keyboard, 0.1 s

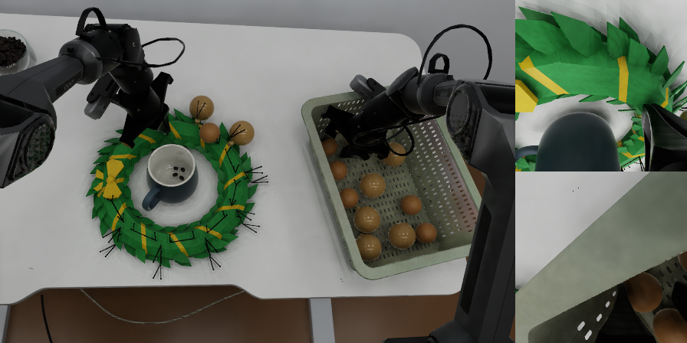R 250 811 437, -31 94 14, 86 34 -39, 48. L -81 805 446, 32 95 3, 42 -17 89, 0. Camera 850, 11 90 41, 99 -12 0

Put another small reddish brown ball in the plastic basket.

R> d1 r18 L> d1
